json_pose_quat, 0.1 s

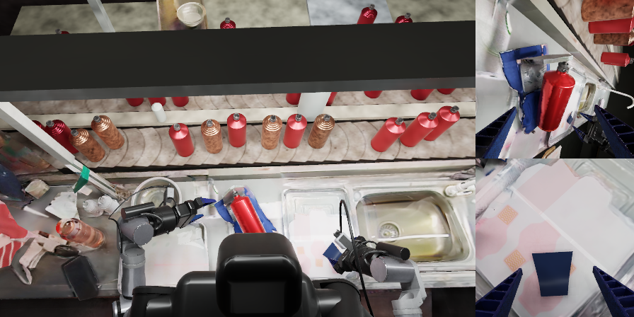R 195 -353 69, 37 35 -86, 70 -72 1, 90. L 338 129 178, 41 -70 -59, 27 -52 81, 103. Camera 28 -1 1258, 42 1 -91, -2 -100 -2
{"right": {"position": [0.195, -0.353, 0.069], "rotation": [0.096, -0.892, -0.364, -0.249], "gripper": 0.090}, "left": {"position": [0.338, 0.129, 0.178], "rotation": [0.436, 0.863, 0.221, 0.125], "gripper": 0.103}}

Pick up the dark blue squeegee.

{"right": {"position": [0.194, -0.351, 0.063], "rotation": [0.097, -0.892, -0.364, -0.249]}, "left": {"position": [0.337, 0.128, 0.178]}}
